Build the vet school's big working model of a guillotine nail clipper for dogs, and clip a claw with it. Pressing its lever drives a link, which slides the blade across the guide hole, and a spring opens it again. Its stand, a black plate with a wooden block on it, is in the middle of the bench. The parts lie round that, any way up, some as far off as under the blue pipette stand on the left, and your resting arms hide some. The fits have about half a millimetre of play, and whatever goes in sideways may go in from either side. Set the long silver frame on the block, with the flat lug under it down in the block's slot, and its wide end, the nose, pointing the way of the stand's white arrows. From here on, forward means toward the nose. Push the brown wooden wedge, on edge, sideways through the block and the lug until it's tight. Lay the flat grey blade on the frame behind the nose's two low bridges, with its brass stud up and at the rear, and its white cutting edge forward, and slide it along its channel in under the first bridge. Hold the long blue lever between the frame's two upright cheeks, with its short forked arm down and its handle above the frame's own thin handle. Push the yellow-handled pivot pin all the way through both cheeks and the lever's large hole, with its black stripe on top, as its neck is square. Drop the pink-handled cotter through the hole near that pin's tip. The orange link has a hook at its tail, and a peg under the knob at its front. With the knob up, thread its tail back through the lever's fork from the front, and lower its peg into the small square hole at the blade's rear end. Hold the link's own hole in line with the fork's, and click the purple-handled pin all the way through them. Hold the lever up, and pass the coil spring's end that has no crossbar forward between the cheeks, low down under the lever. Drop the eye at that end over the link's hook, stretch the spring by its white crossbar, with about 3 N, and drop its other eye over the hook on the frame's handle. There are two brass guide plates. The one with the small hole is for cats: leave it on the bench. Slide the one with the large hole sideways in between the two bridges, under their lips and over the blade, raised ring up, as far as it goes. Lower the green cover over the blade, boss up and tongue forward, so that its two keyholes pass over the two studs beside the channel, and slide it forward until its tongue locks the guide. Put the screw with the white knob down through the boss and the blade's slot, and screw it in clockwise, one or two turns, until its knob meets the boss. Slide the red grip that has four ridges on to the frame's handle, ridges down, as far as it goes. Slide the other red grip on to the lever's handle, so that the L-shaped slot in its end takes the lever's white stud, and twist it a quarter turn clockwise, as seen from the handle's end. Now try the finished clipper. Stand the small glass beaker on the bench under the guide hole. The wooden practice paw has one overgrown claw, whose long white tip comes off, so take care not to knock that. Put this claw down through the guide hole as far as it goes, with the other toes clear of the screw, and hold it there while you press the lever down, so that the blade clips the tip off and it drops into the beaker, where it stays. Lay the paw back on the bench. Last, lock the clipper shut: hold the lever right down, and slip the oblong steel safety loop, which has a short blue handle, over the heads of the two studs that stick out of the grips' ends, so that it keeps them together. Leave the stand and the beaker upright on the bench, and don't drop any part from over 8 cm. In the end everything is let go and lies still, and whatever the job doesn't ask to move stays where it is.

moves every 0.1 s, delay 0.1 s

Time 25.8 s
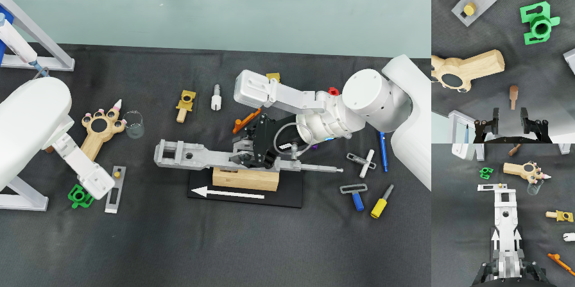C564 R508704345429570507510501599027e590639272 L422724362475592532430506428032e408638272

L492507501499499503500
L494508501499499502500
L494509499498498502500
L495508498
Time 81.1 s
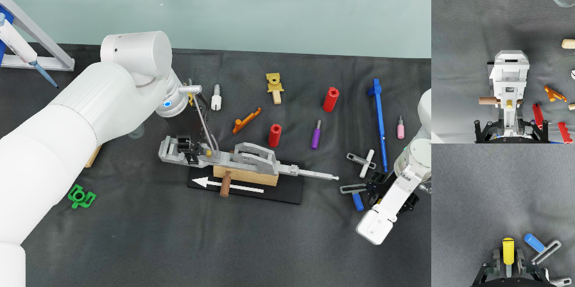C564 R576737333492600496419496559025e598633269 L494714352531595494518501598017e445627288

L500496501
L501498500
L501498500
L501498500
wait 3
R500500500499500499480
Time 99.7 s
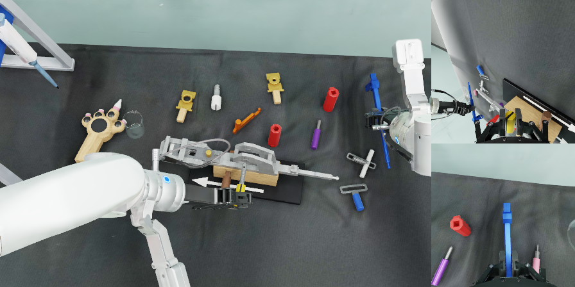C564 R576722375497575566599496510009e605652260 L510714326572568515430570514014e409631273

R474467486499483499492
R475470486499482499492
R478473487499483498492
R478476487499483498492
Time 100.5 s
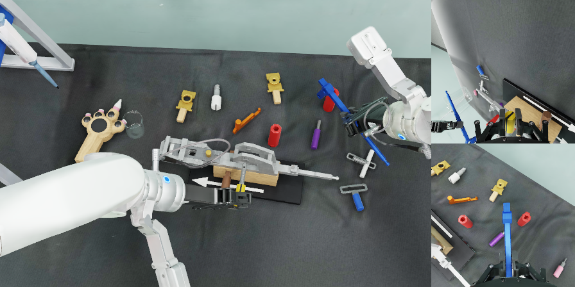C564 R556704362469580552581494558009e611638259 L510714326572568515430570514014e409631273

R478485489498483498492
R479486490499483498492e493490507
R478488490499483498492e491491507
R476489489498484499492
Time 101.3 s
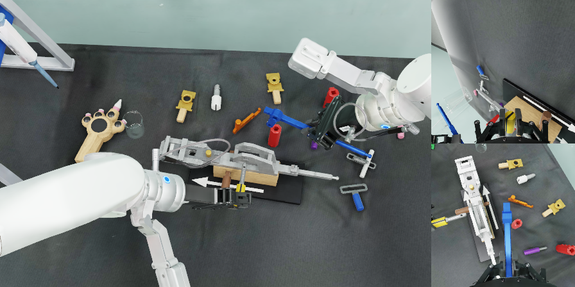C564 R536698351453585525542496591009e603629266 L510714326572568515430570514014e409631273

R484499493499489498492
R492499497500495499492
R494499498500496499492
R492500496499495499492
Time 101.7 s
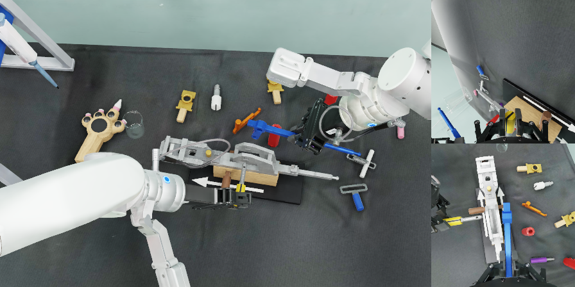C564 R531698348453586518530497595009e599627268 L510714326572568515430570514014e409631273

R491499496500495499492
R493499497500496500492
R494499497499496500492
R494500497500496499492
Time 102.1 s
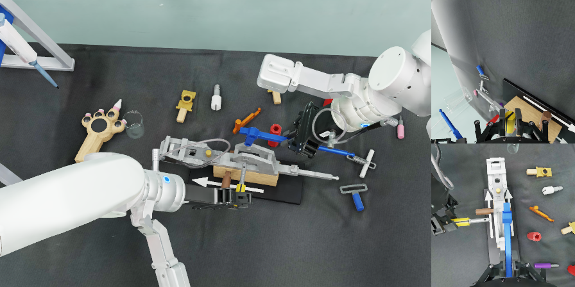C564 R528698346452587514524498597009e597626269 L510714326572568515430570514014e409631273

R493500498500496499492
R495499498500497500492
R498499500
hold
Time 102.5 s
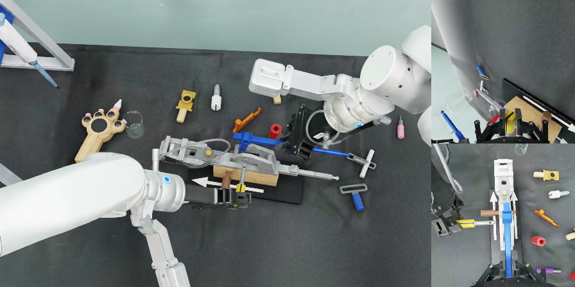C564 R526699345452587511519498598009e595626270 L510714326572568515430570514014e409631273

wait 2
R502501501499499500492
R503502501497499501492
R502503502
R501503501
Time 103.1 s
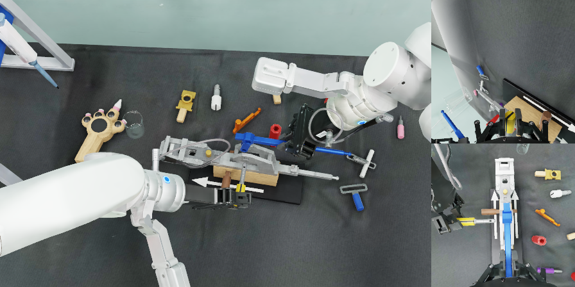C564 R527699345452587509518500598009e594626271 L510714326572568515430570514014e409631273

R499502499
R500502500
R499502500
R500502500
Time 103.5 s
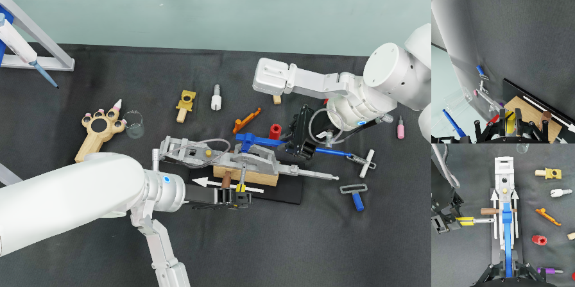C564 R527700345451587509518501598009e594627271 L510714326572568515430570514014e409631273

R500502500
R500502500
R500502500
R500502500
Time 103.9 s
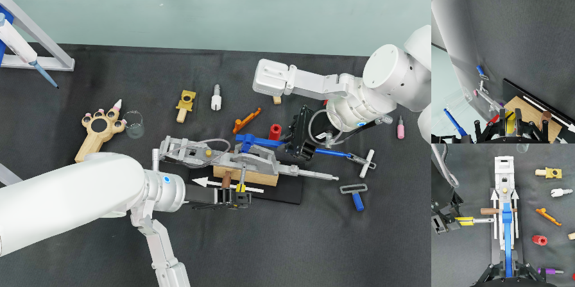C564 R527701345451587509518501598009e594627271 L510714326572568515430570514014e409631273

R500503500
R499504500
R499505500
R500506500
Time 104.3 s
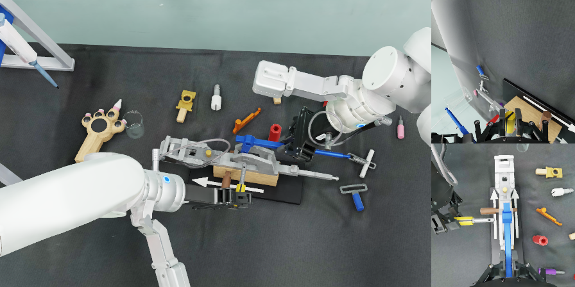C564 R527702345451587509518501598009e594628271 L510714326572568515430570514014e409631273

R500507500
R500508500
R500506500
R500506500
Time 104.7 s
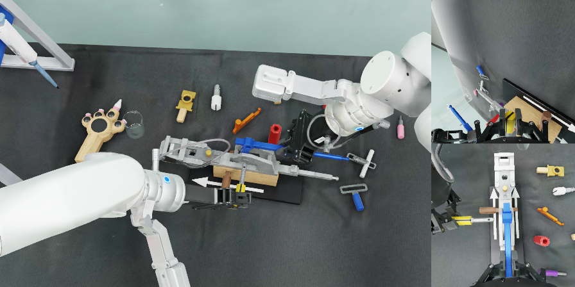C564 R527704345451587509518501598009e594629271 L510714326572568515430570514014e409631273

R499507500
R499506500
R500506500
R500507500
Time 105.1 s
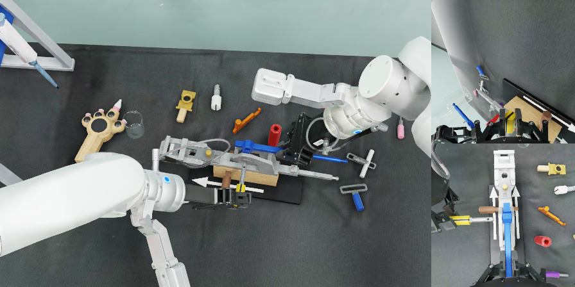C564 R527707345451587509518501598009e593630271 L510714326572568515430570514014e409631273

R500506500
R500506500
R500507500
R500506500
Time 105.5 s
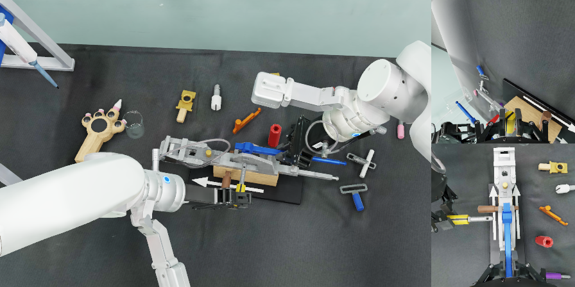C564 R527709345451587509518501598009e593631271 L510714326572568515430570514014e409631273

R500506500
R499507500
R500506500
R500504500
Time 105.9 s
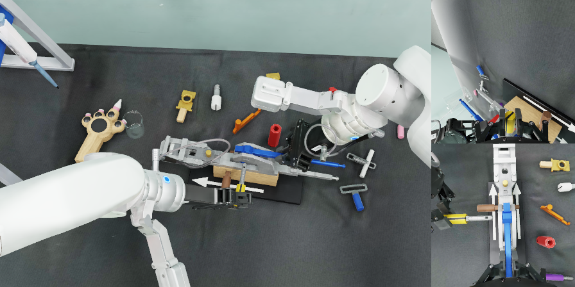C564 R527711345451587509518501598009e593633271 L510714326572568515430570514014e409631273

R500503500
R500502500
hold
hold
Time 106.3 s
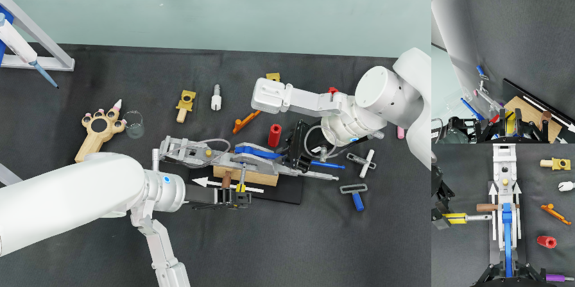C564 R527712345451587509518501598009e592633271 L510714326572568515430570514014e409631273

hold
L500500502499500501490
L500499503499501502490
L500499504
L501499504
L501500504
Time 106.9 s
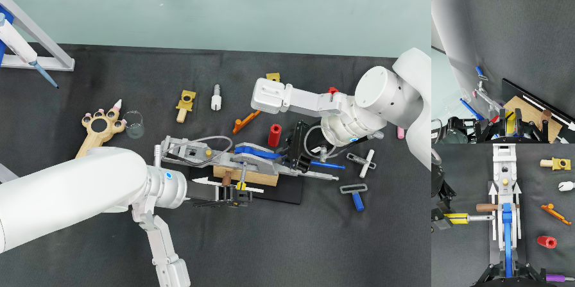C564 R527712345451587509519501598009e592633272 L511714327570570513429569514014e410630274

L500500503
L500499503
L501499503
L502499503
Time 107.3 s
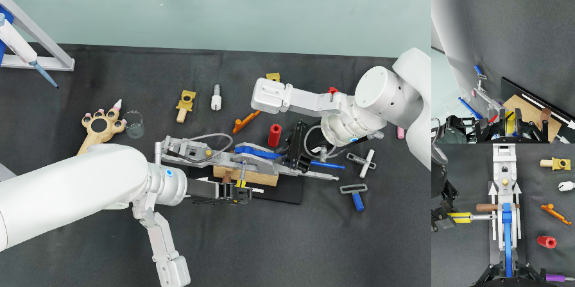C564 R527712345451587509519501598009e592633272 L510714328570570513429569514014e411630275

L501499502
L501499502
L501499503
L501499503
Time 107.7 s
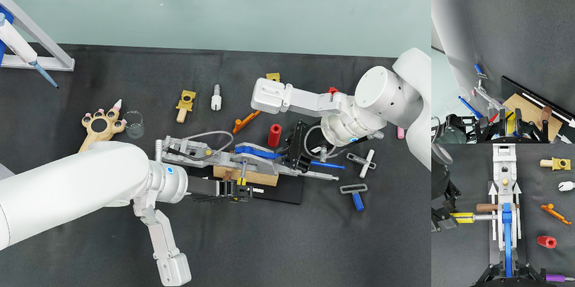C564 R527712345451587509519501598009e592633272 L511714329570570513429569514014e412630275

L501499503
L501500503
L501500503
L501500502
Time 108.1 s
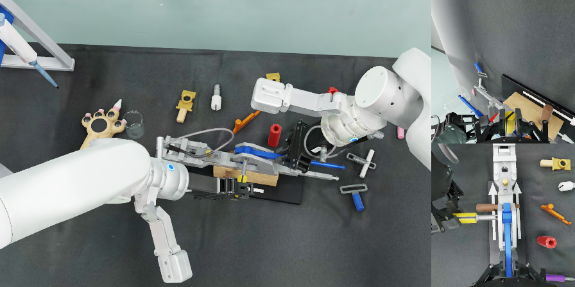C564 R527712345451587509519501598009e592633272 L511714331570570513429569514015e412631276

L501500502
L501500503
L501500504
L501500504
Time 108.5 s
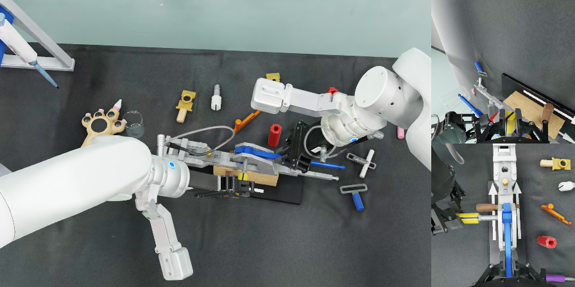C564 R527712345451587509518501598009e592633272 L511714331570570513429569515015e413631276

L501500504
L501500505
L500500506
L500500500
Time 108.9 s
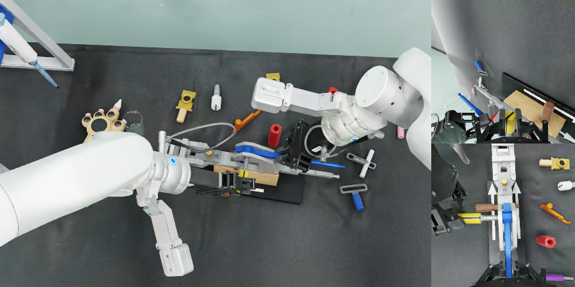C564 R527712346451587509519500598009e592633272 L512714333570570513429569515015e414631277

L500500500
hold
hold
hold
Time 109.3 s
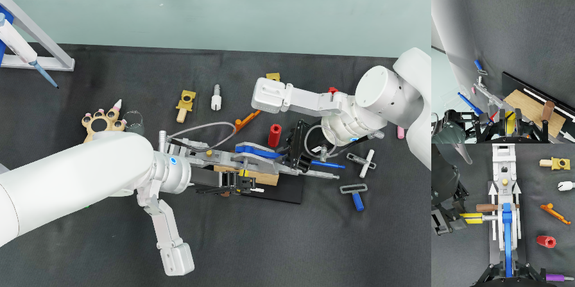C564 R527712346451587509519501598009e592633272 L512714333570570513429569514015e414631277

hold
L500500501
L500500502500501500490
L500500502
L501500502
L501500502
L501500502
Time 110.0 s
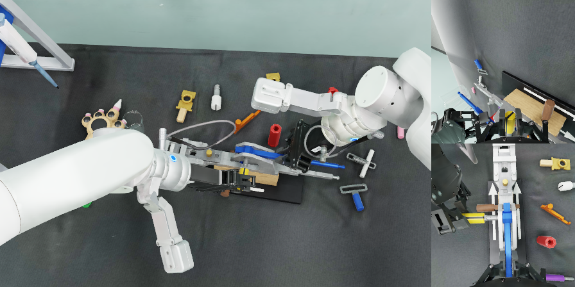C564 R527712346451587509519501598009e592633272 L512714334570570513429569515015e415631277

L501500502
L501500502
L501500502
L501500502
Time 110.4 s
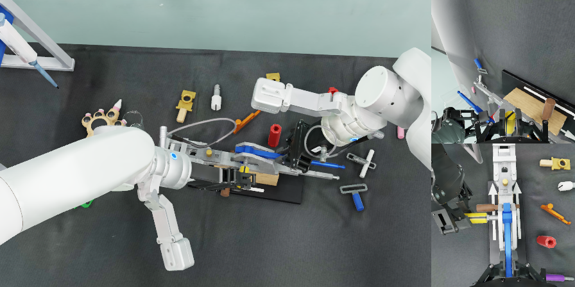C564 R527712346451587509519501598009e592633272 L512714335570570513429569515015e415631278

L501500502
L501500503
L501500504
L501500505
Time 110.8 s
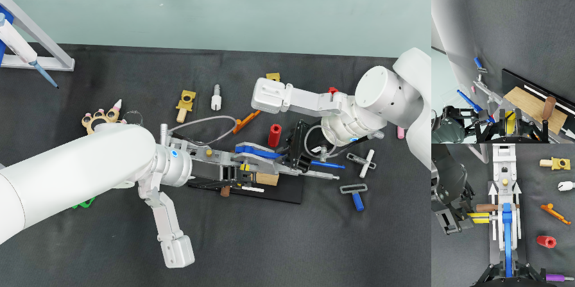C564 R527712346451587509519501598009e592633272 L512714336570570513429569515015e416631278

L501500504
L501500503
L501500502
L501500502
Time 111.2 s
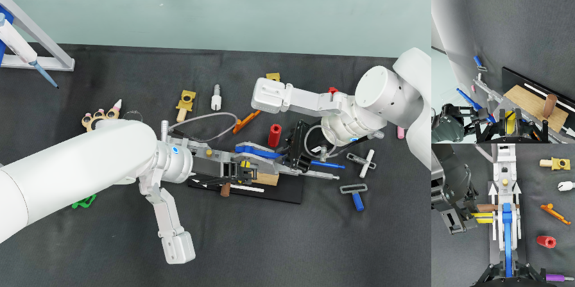C564 R527712346451587509519501598009e592633272 L512714337570570513429569515015e417631279

L501500502
L501500502
L501500502
L501500502
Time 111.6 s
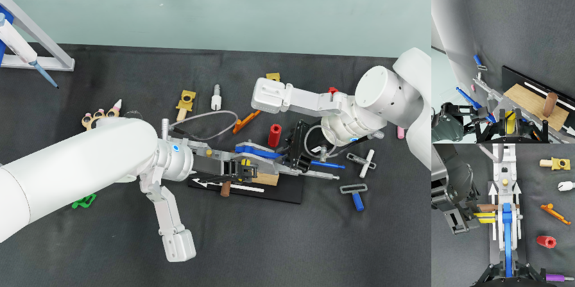C564 R527712346451587509519501598009e592633272 L513714338570570513429569515015e418631279

L501500502
L501500502
L501500503
L500500500
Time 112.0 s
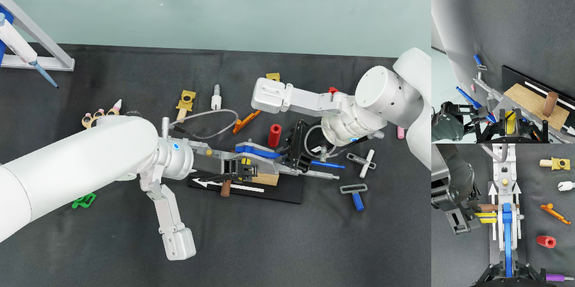C564 R527712346451587509519501598009e592633272 L513714338571570512429569515015e418631279

L500500500
hold
hold
hold
R500500501500500500514
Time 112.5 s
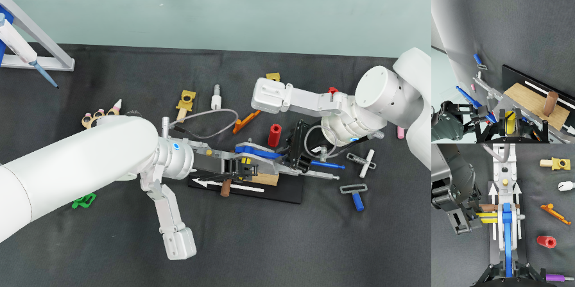C564 R527712345451587509519501598009e592633272 L513714338571570513429569515015e418632279

R500500501500500500512 L500500501
R502497501501500499509
R505493502
R508487501
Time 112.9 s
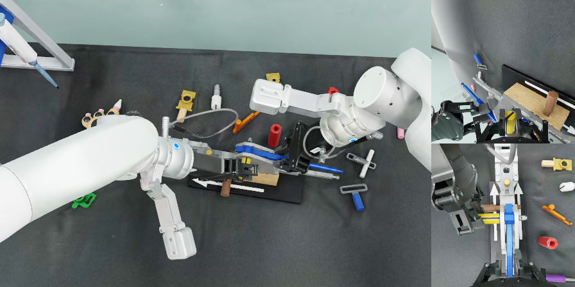C564 R527711345452587508518500598019e593632271 L513714338571570513429569515015e418632279

R510484500
R511483501
R509484501
R518487507502507502500
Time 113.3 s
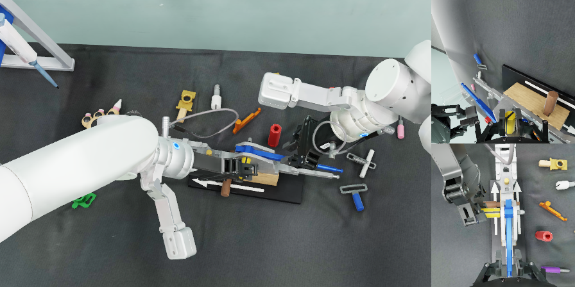C564 R530706344452587508518500598019e597630269 L513714339571570513429569515015e418632279

R527490512505514504500
R532493513506517505500
R529496510505517505500
R527499508505517505500
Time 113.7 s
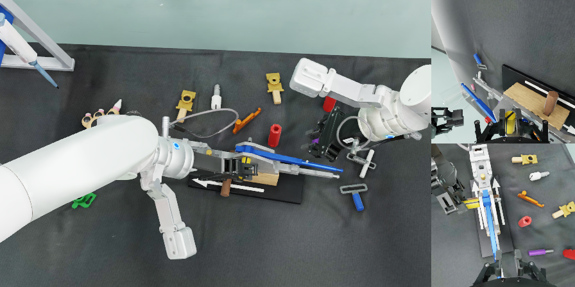C564 R540703349451584524537495593019e606630264 L513714339571570513429569515015e418632279

R526501507505516504500
R525504506505516504500
R523505506505516505500
R522508504505516505500
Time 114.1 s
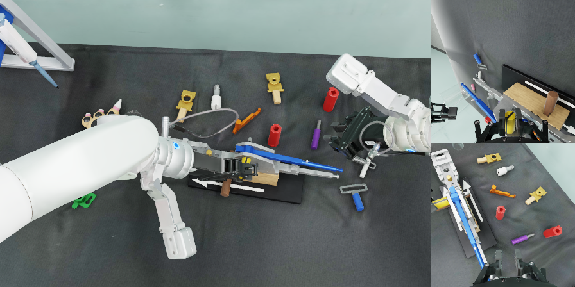C564 R550703353454578543558491581019e615634256 L513714339571570513429569515015e418632279

R522509505505517504500
R520511503505516504500
R519511503505516504500e510521482
R520513503505516504500e508522483
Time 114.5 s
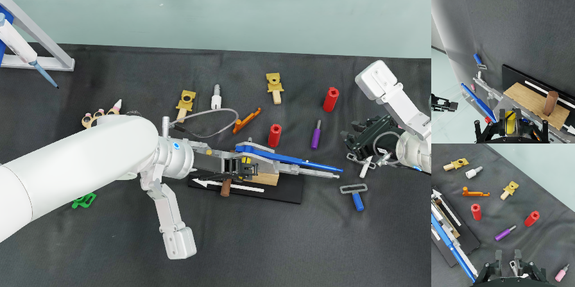C564 R558706356462571560577488563019e620641249 L513714339571570513429569515015e418632279

R519515502505516505500
R520516502504516505500
R520516502504516504500
R520516503505517504500
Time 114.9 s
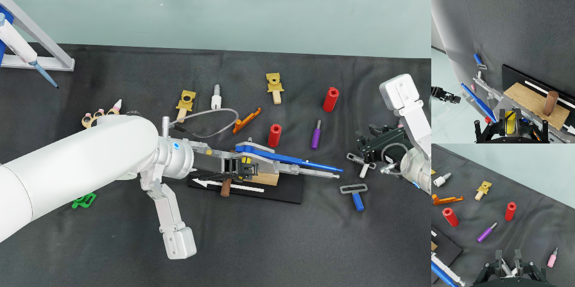C564 R567712358474563573590489542019e622648243 L513714339571570513429569515015e418632279

R519518502505516504500
R520519501505516504500
R521520502505516504500
R523521503505516504500
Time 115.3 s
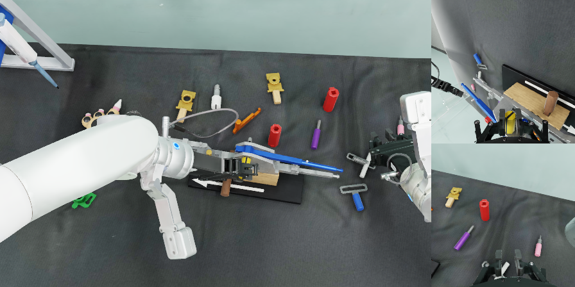C564 R575718359489555583598492518019e621654241 L513714339571570513429569515015e418632279

R525522504505516504500
R516515501502510502500
R514513501501508502500
R516510504503509502500
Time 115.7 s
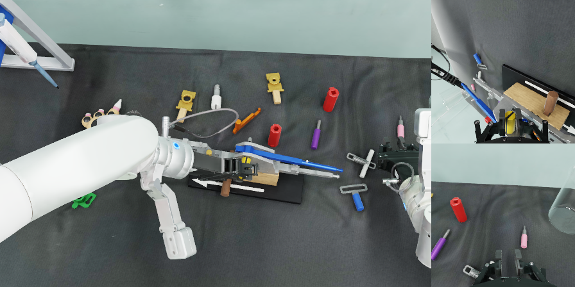C564 R582724360502550586600496499019e619660240 L513714339571570513429569515015e418632279

R517513503503509501500
R513511502502508501500
R510508504501505501500
R507506505501503501500
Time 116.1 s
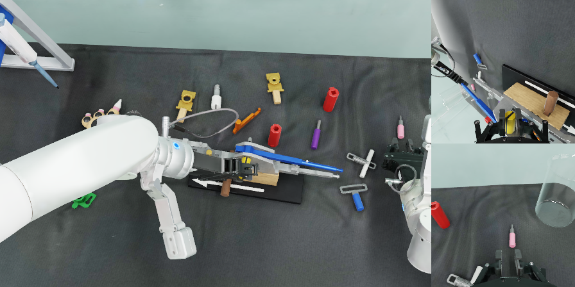C564 R587729361511547587599499488019e616663241 L513714339571570513429569515015e418632279

R507504506501503500500
R506504505501503500500
R507504506
R508505505501503500500
